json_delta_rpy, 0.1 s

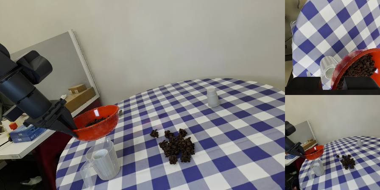R 350 4 162, 32 0 -95, 95 -1 32, 7. Camera 140 -404 339, 76 57 -31, 49 -82 -30

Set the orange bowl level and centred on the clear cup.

{"arm": {"position": {"x": -7.5, "y": -2.3, "z": -1.8}, "rotation": {"roll": -0.1, "pitch": 0.1, "yaw": -0.2}, "grip": 0.00}}
